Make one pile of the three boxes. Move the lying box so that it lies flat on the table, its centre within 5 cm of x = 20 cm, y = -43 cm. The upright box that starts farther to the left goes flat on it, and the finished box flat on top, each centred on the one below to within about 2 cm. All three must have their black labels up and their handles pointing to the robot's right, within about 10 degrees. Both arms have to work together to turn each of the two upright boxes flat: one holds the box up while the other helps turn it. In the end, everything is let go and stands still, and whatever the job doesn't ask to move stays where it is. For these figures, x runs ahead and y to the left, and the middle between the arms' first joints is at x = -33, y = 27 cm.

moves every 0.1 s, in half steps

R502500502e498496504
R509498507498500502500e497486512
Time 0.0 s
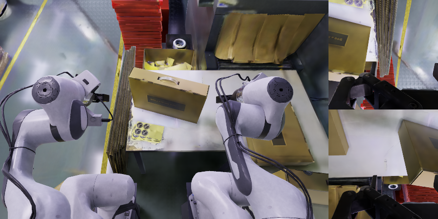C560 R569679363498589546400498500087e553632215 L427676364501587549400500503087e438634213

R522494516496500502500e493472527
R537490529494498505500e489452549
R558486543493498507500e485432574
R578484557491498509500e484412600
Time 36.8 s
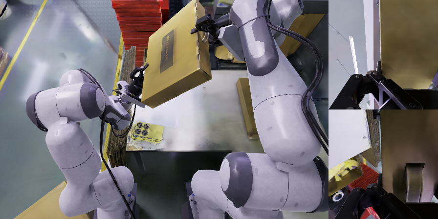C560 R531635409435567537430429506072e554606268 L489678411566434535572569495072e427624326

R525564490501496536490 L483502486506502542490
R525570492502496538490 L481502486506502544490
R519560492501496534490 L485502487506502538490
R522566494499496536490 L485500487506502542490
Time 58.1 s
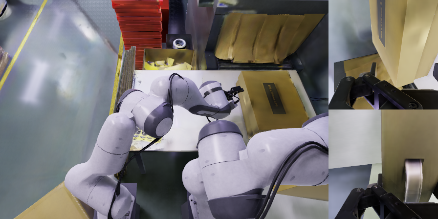C560 R672659278533594494515501599072e531609275 L609730408587532537465594500087e482645332

R502474516 L504498504
R499488510 L504498504
R498500504 L504500504
R498506500
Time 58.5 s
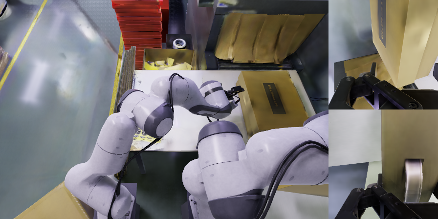C560 R672656280534594496514499599072e531609275 L610730408587532538465594500087e482646332

R500506498
R500506498
R500506498
R500506498
R500506498
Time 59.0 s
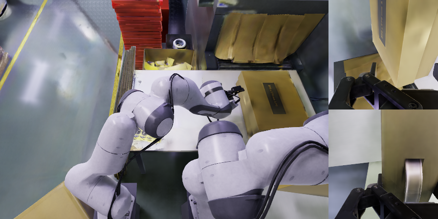C560 R672656280534594496514500599072e531609275 L610730409587532538465594500087e482646332

R500504498
hold
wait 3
R497498508500498498490 L486496501
R490498519500494498490 L474496503500502498500
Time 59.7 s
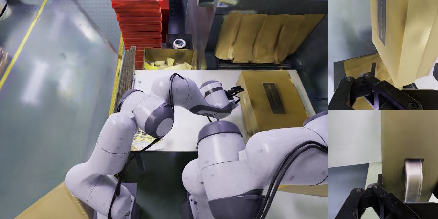C560 R672657280533594496514500599072e531609275 L610730409587532538465594500087e483646332

R474496547500488498490 L446490505500502496500
R461494570500482498490 L418484506499504492500
R458494568500484498490 L420480500501504490500
R449494573500482498490 L411474493501508488500
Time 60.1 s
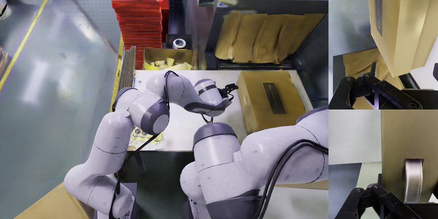C560 R670657287534594498507499600072e529610274 L603731413586531540466594499087e479644333

R443494574498482500490 L406470483499510488500
R437496580498480500490 L401468477499510488500
R448496563498484500490 L419470472497510488500
R448496565498484500490 L417470470497510488500
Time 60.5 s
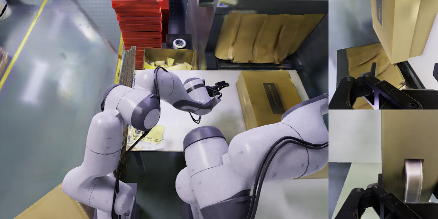C560 R663656299535594502497500600072e524612273 L589729417587528540469595501087e470638334

R446496566498482500490 L415468468497512486500
R443496574498480502490 L405468469497512486500
R451496559500484502490 L420470468495510488500e453446468
R450496563500484502490 L419470468495510488500e455448466
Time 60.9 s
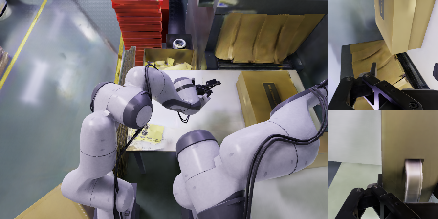C560 R657655309534594505488499599072e521613272 L578727418589524540473596501087e463633332

R448496565498482500490 L416470466495512486500
R443496576498480500490 L406468467495512486500
R452498561498484500490 L420474468495510488500
R450496561498484500490 L417474468495510488500
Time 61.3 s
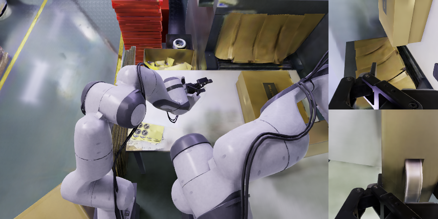C560 R651655320534594508479499598072e519614270 L566725420590520539477597502087e458629330

R450496563498484500490 L416472466495512488500
R445496572498480500490 L406470467495512486500
R453498559498484502490 L422472467495512488500
R452496561498484502490 L420474466495512488500
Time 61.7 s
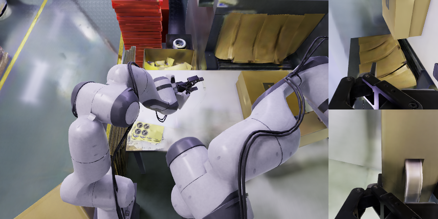C560 R645654330533594511470500595072e517615269 L554723422591517538481598502087e453626329

R452494563498484502490 L418472464495512488500
R449492573498480500490 L410472464495512486500
R457492558498484500490 L426474463493512489500
R456488563500484500490 L424474463493512489500
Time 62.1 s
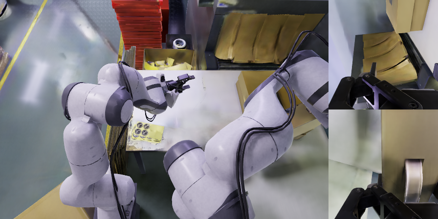C560 R638655340532594513462500592072e517615268 L542721423592513538485599503087e448624327

R456486567500484500490 L422474463493512489500
R453484577500480500490 L414472464493514487500
R464484562498484500490 L430476463493512489500
R462486566498484500490 L426476463493512489500
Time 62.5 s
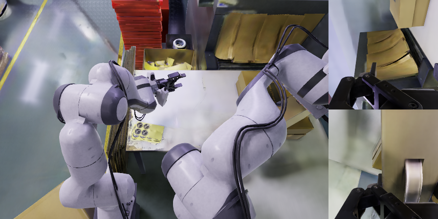C560 R631654349531594516454500589072e517615267 L531719425592509537489599503087e444623326

R463486572498484502490 L426476461493512489500
R460488582498480502490 L416472462493514487500
R469488569498484504490 L434476460493514489500
R469488571498484504490 L430476461491514489500
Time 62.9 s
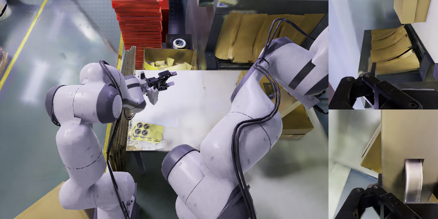C560 R625653359530594519446500584072e518615267 L519717427593506536493600504087e439623326

R467488576498482502490 L428476461491514489500
R462488586498480502490 L418474462491514487500
R469488571500484502490 L434476460493512489500
R463486572500482502490 L434476460493512487500
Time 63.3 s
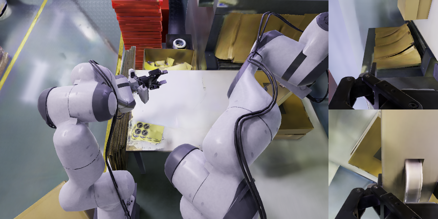C560 R619653369528594521439501579072e521613268 L507715428593502536496600504087e435623326

R459484572500482502490 L438474458491514487500
R449482579500478502490 L432472458490514485500
R462484564500484502490 L448478459491514487500
R455482559500482502490 L456476456490514483500
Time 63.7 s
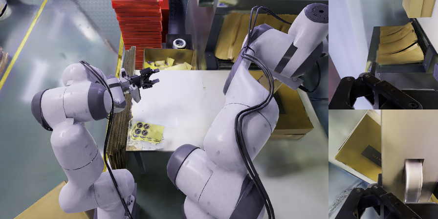C560 R612652378526594523431501573072e523613268 L496712428594498535501600504087e431623326

R447480555500482502490 L463474453492514479500
R435478559500478502490 L463470451492514477500
R446482547498484502490 L473480452490514481500
R440480544498482502490 L477480450490514477500
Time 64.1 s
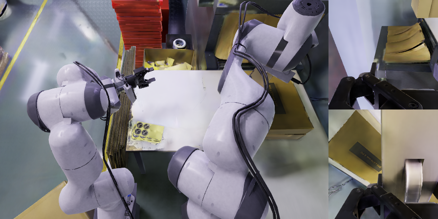C560 R603650385524593526425501566072e524612268 L490708427594491534508600504087e428624326

R436480542498480504490 L485474445489514473500
R426478545498478504490 L484470441491514469500
R439480538498482504490 L489476445492514475500
R435480538496482502490 L487474445491514473500
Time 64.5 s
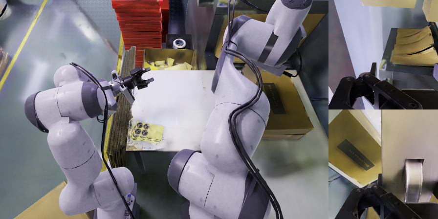C560 R593648390521593529419500558072e524612267 L488705425593481533519598503087e426625327

R432480541496480502490 L487470445491514471500
R424478546496478504490 L484464441491514467500
R439480538498482504490 L487472447491512473500
R438480540498482504490 L487470447491510473500
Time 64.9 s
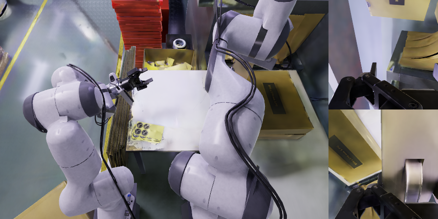C560 R582646395518593531413501550072e525612267 L485702422591472531529596502087e424626327

R434478543498480504490 L487464449491510471500
R424478548496478504490 L485458447491512467500
R437480538496482504490 L487464453491510471500
R436478540496482504490 L486464455491510469500
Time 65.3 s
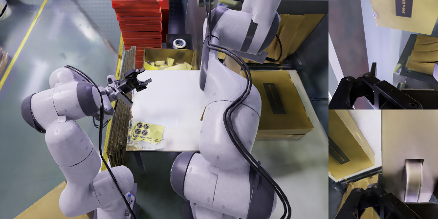C560 R572644401515593532409501541072e526611268 L482699418588464530538593501087e422627328

R432478543496480504490 L483462453491508467500
R424476548498478504490 L481456452490510463500
R438480540498482504490 L486462457491508469500
R435476536498482504490 L488462457491508467500
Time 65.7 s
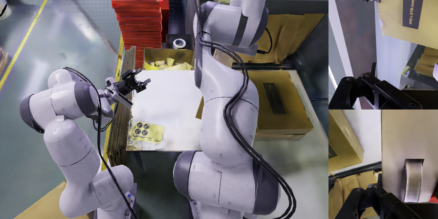C560 R563642405513593533406501533072e528610269 L480695416584455530547588500087e420628329

R431470535496482502490 L490460457491510465500
R421466538496480502490 L490456455492510463500
R441470530496486502490 L490464459493510469500
R442464524496488502490 L496468462493508469500
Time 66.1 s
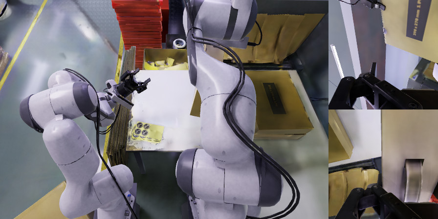C560 R551640410509593534403501524072e530610272 L479692414579446529557582499087e419630330

R441456518496492502490 L501466464493508467500e495508507
R431448515496492502490 L506464463492510463500
R425440511498494502490 L514466462492510461500
R422434506498496500490 L523470466492510461500
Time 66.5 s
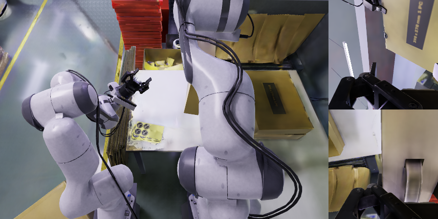C560 R541634411506594535402500517072e531609274 L479689412572437530566575499087e418632331

R426432503498498500490 L527472467492510461500
R450446503 L521476470493510469500
R454446504498500500490 L521476470495510468500
R452444505 L519474470495510468500
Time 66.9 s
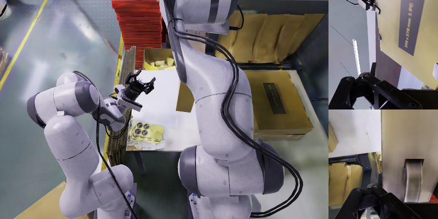C560 R528626410505594535401500513072e532609276 L483687411562428531576565497087e418636335

R444438503496500500490 L523472470495508464500
R456446504 L519474470495508470500
R454442504498500502490 L519474470495508468500
R454438506 L519474470497508468500
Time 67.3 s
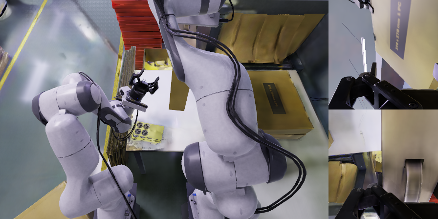C560 R518620409504594534401500511072e534608280 L487686411554422532583556496087e419639338

R448432505498500500490 L519472470497508464500
R462442506 L515476470497508470500
R460436506 L519474470499508466500
R464434505501502506490 L521472470498506462500
